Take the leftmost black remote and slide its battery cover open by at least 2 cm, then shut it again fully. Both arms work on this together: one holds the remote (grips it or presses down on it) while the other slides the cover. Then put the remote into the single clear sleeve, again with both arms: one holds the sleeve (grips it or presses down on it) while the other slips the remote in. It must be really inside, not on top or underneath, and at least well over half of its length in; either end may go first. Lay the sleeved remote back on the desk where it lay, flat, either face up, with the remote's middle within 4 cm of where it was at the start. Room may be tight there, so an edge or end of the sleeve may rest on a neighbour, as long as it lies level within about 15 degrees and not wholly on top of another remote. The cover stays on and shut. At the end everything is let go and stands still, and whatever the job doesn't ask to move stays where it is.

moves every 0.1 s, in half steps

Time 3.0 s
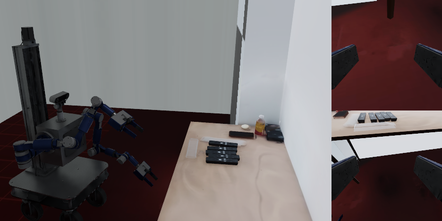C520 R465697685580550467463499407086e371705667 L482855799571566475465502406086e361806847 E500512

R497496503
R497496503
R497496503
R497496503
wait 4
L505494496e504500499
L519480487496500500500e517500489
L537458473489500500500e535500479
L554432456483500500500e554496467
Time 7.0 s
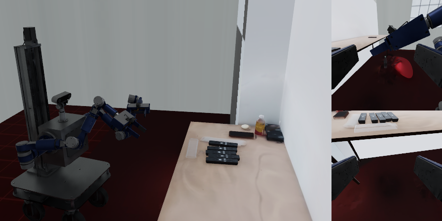C520 R470697685580550468463499407086e376705666 L459684728502500400400500498086e429749802 E500512

B518502504
B519502504
B519502503
B519502503
B519502503
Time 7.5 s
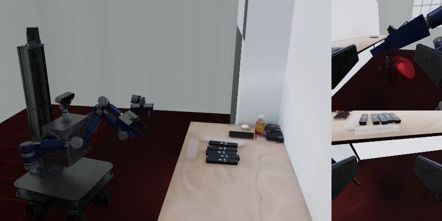C520 R476697685581550469464499407086e383705665 L465684728503500400400500497086e435749801 E500512

B519502504
B519502504
B519502504
B519502504
B518502503
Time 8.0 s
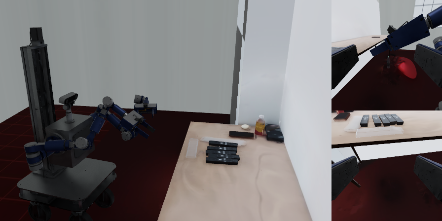C520 R483697684581550469465499406086e389705664 L471684728504500400400500496086e440749800 E500512

B518501503
B518501503
B519502504
B519502504
B519502504
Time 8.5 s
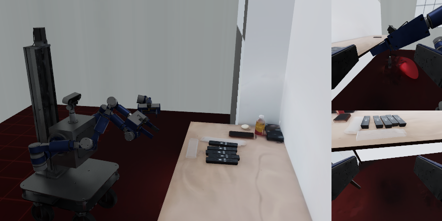C520 R490697684581550470466499406086e396705663 L478684727505500400400500495086e446749800 E500512

B519502504
B519502504
B519502504
B519502503
B519502503
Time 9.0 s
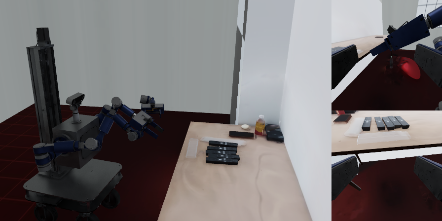C520 R497697684581550471467499406086e404705662 L485684727506500400400500494086e452749799 E500512

B518502504
B518502504
B518502504
B519502504
B519502503
